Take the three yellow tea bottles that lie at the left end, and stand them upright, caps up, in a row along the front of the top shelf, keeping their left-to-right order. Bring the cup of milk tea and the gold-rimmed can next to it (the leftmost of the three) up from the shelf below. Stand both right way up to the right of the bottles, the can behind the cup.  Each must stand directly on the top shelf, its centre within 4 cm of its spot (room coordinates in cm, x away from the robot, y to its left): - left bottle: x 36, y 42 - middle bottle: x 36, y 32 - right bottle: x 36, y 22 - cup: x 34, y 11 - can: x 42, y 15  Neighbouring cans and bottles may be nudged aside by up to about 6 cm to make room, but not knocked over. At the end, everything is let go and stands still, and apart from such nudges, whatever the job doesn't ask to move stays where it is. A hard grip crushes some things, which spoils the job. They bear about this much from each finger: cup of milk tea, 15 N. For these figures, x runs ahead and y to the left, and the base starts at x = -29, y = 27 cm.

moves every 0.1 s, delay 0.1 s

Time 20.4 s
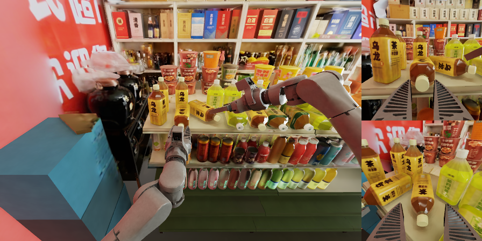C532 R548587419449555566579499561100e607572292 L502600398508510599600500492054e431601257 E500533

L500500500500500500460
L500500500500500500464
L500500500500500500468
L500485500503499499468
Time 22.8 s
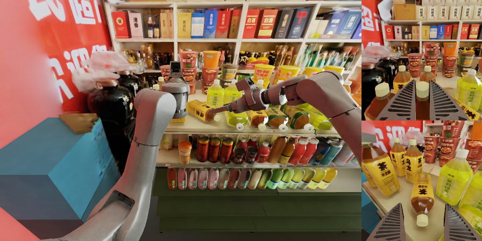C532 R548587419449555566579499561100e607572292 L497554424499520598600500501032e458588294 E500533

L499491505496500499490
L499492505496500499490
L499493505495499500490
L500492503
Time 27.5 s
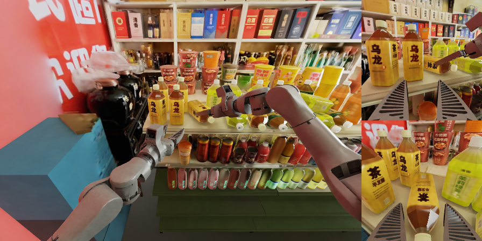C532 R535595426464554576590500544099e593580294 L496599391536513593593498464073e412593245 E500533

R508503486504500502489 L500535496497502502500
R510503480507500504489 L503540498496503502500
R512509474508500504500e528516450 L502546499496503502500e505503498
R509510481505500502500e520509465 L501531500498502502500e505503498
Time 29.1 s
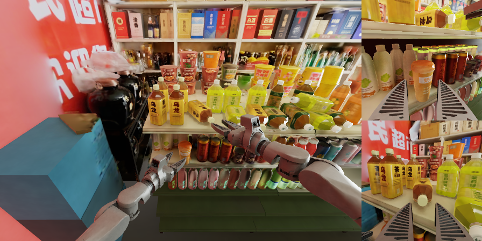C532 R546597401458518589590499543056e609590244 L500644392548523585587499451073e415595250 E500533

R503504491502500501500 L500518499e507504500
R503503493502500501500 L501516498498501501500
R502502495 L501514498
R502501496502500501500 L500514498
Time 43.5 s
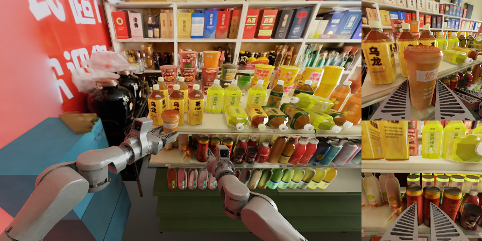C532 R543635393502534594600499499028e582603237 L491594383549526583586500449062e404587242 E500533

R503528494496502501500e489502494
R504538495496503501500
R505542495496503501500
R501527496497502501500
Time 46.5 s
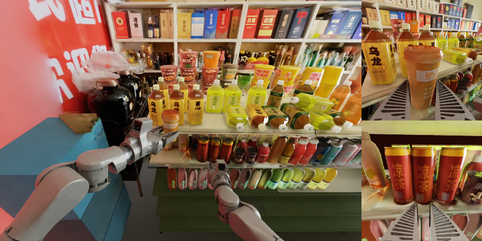C532 R550665399508542591600499492028e573605244 L491594383549526583586500449062e404587242 E500533

R501498518
R501498516
R501498515
R502499514
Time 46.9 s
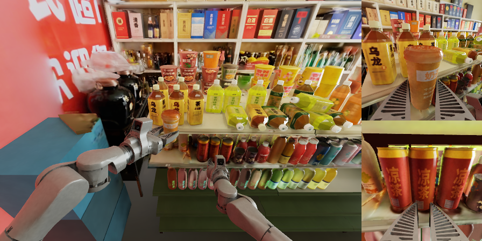C532 R550665406508542591600499492028e571605250 L491594383549526583586500449062e404587242 E500533

R502499514
R502499514
R502498514
R502497515
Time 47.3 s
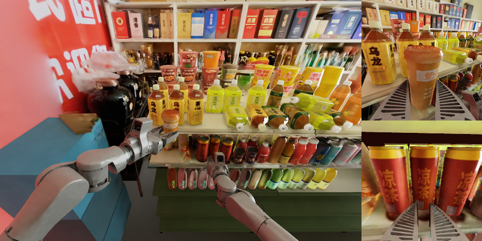C532 R551666411508542590600499492028e570604254 L491594383549526583586500449062e404587242 E500533

R499493498
R496489481
R485486470501503499513
R476484468501506498513e479503473
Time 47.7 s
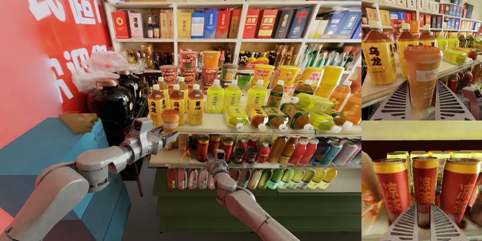C532 R550659410509539592600500490031e569604253 L491594383549526583586500449062e404587242 E500533

R464479474502507499525e466501480
R461478479502508500519
R460475483502508499527
R461472485503509499520
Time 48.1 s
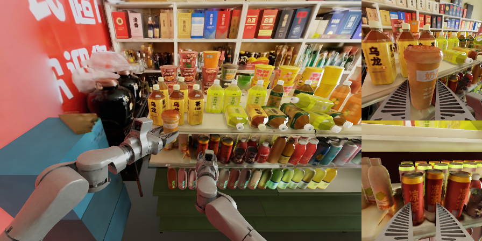C532 R537648402520534592598500479061e558604247 L492594383549526583586500449062e404587242 E500533

R476484492501505499510e464493495
R491494499e480495495
R498506497
R498507496
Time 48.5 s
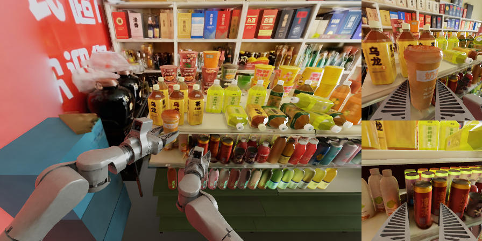C532 R530641400526530592596500472075e547603246 L492594383549526583586500449062e404587242 E500533

R499507497
R500507497
R500504498
R500502499
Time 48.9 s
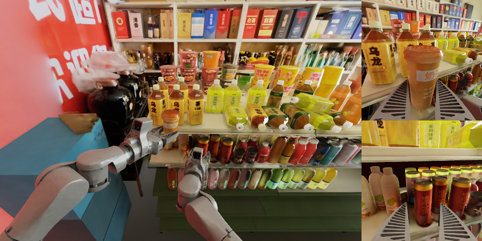C532 R530642399526531591596499473075e547602246 L492594383549526583586500449062e404587242 E500533

hold
hold
hold
R503503514501504500500
R505505525501507500500
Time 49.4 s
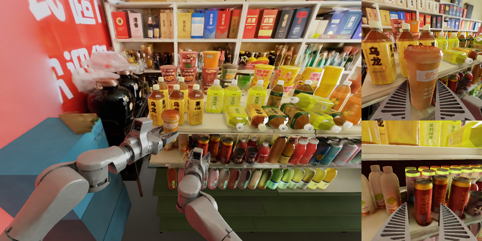C532 R530644400527533591596498472075e546602247 L492594383549526583586500449062e404587242 E500533

R504495531503508501500
R502490522503505502500e477489519
R503490518503503502500e484491512
R500496515502501502500
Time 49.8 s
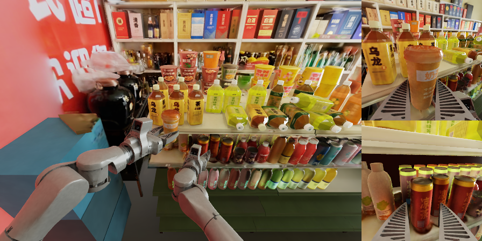C532 R532647408534533588594497465075e539599256 L492594383549526583586500449062e404587242 E500533

R503495516
R504492516503501501500
R503493513503501502500
R502493511503501502500
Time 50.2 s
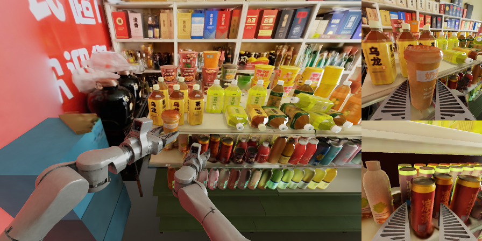C532 R533648412534532588593497465075e537597260 L492594383549526583586500449062e404587242 E500533

R502493510
R502493510
R502493510
R503493510
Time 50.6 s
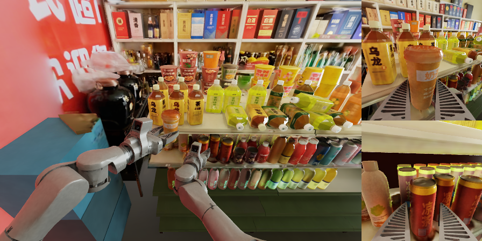C532 R534648415535532588593497464075e537596263 L492594383549526583586500449062e404587242 E500533

R502492507
R501492505502501502494
R500492504502501502494
R500492504502501501488
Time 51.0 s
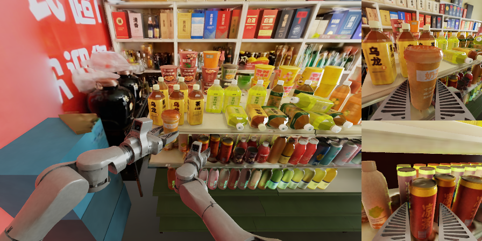C532 R535648416535532588593497464070e537596264 L492594383549526583586500449062e404587242 E500533

R501493503502501501488
R501493503502501501488
R501493503502501501488
R501494502502500501494
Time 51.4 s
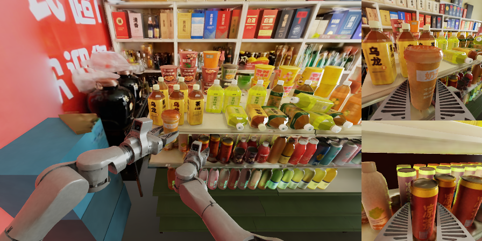C532 R535648416535532588593498464061e537596264 L492594383549526583586500449062e404587242 E500533

R500496501501500500494
R500498500500500500494
R499500500500500500504
hold
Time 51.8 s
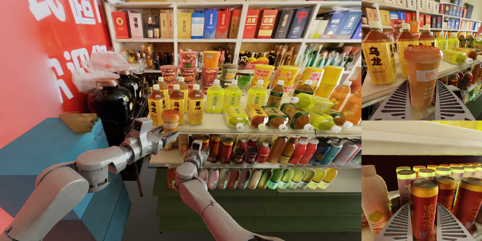C532 R535647417535531588593499464061e537596265 L492594383549526583586500449062e404587242 E500533

hold
R500498501
R500498501
R500498500
hold
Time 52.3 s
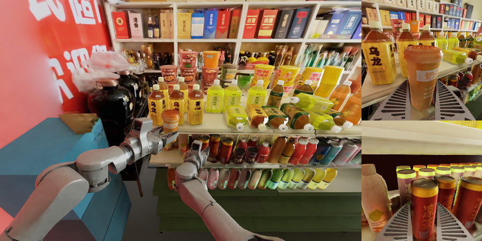C532 R535647417535532588593499464061e537596264 L492594383549526583586500449062e404587242 E500533

hold
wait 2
R498493490
R496485481
R494493469
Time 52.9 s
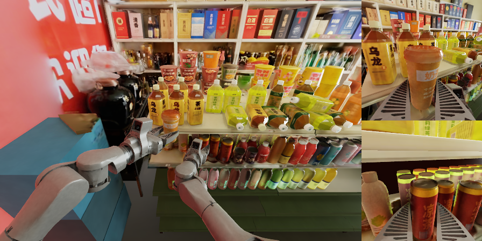C532 R534642415535530589593501463061e537596262 L492594383549526583586500449062e404587242 E500533

R495501462497499499500
R495504462497499499500
R496503462497499498500e496501462
R496500461497499498500e494499460
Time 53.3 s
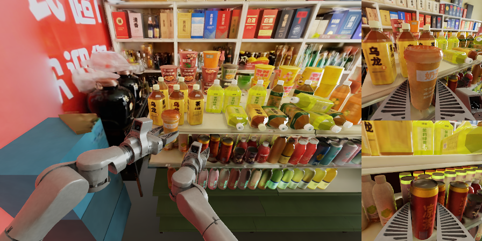C532 R532637403535529589593501463061e538599250 L492594383549526583586500449062e404587242 E500533

R494503462497498500500
R495506477497498499500e504501480 Le499499501
R500494475497496498500
R501478467498492498500
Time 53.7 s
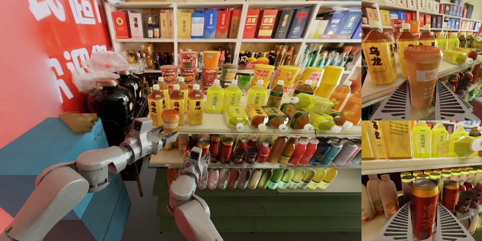C532 R530634392533530589594501465061e539599237 L491594383549526583586500450062e404587242 E500533

R505468470498488499500
R509465479497486498500
R512461488497486498500e524502480
R511460492498485498500e522503491
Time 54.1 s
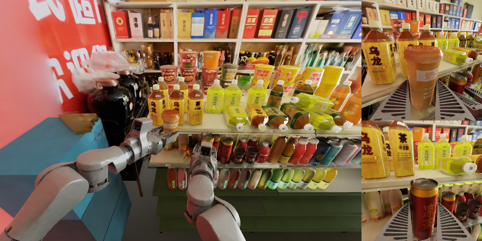C532 R532617384519529594598501480061e548601226 L491594383549526583586500450062e404587242 E500533

R511459493498485499500
R510459494498484499500
R510457495498484498500
R509454496499484498500
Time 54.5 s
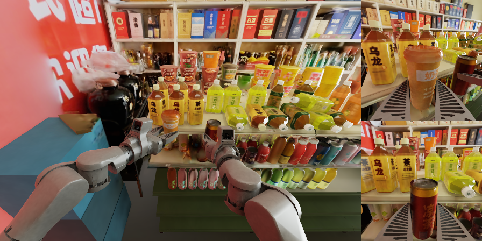C532 R538598383499530595600500501061e557603228 L491594383549526583586500450062e404587242 E500533

R508453497499484499500
R508452497499485499500
R503471497500491499500
R500492498499497498500e512499515
